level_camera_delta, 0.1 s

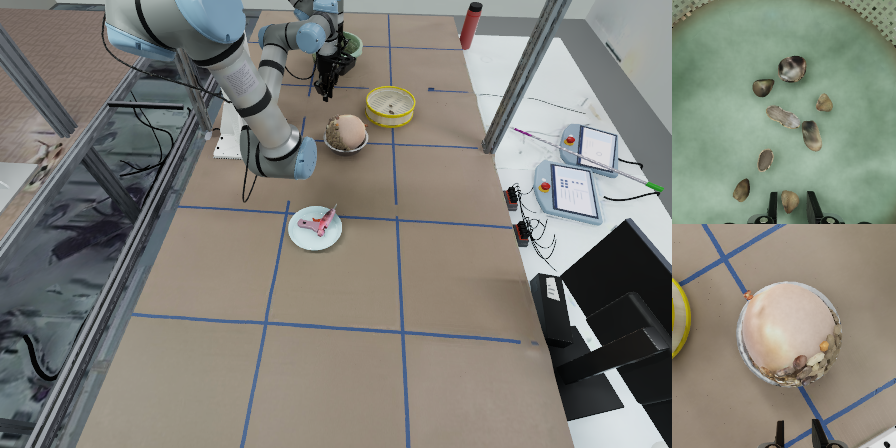R -32 784 1151, 0 100 0, -56 0 -83, 27. L -1 973 1802, 0 100 0, -95 0 33, 28. Camera 995, 0 82 58, 100 0 0

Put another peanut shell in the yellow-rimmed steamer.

R500500500500500500501 L502503499500500500500
